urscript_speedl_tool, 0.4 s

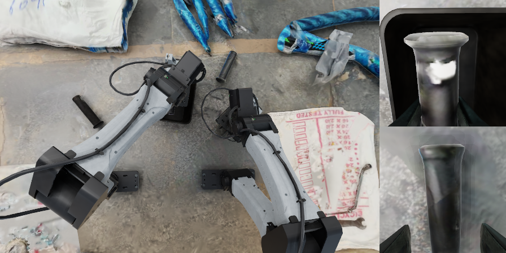R 220 679 51, 12 99 10, 71 -1 -70, 60. L 10 633 145, 4 98 19, 99 -2 -14, 29. Camera 714, 11 99 6, 99 -11 0

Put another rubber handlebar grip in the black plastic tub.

speedl(in_tool([-0.020, 0.015, 0.048, -0.05, -0.05, -0.01]), a=5) # right
rq_move(101) # right
speedl(in_tool([-0.034, -0.015, 0.092, 0.03, -0.07, 0.01]), a=5) # left
rq_move(212) # left
